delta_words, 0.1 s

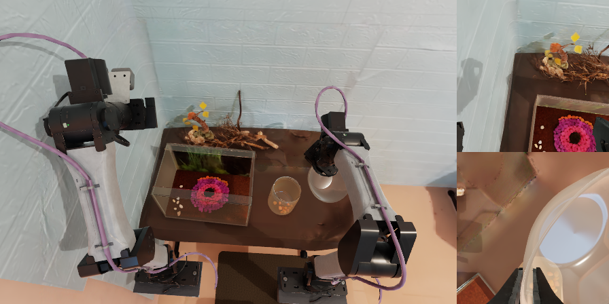R 292 711 420, 8 94 33, 68 19 -71, 7. L -235 457 416, -3 69 72, 100 -1 5, 90. Camera 914, 0 84 55, 100 0 0

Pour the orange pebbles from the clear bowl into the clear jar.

R right 22 down 38 near 13 tipnear 16 tipright 5 close 4 L right 0 tipaway 0 open 1
